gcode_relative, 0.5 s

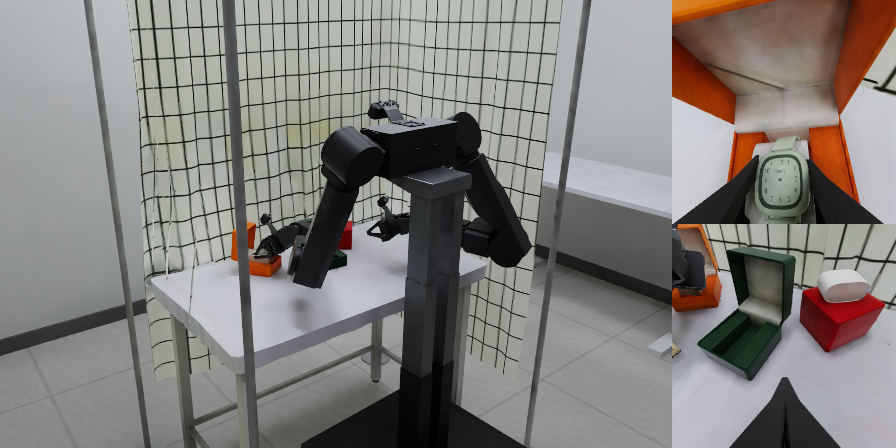R 291 -142 116, 86 31 -40, 34 -94 0, 0. L 492 176 56, 63 51 -58, 50 -84 -19, 33. Camera -1073 1159 834, 72 -61 -34, -64 -76 0

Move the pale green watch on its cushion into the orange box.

T2 G91 G1 X0.9 Y0.1 Z0.9 A0.0 B0.0 C0.0 S29.2
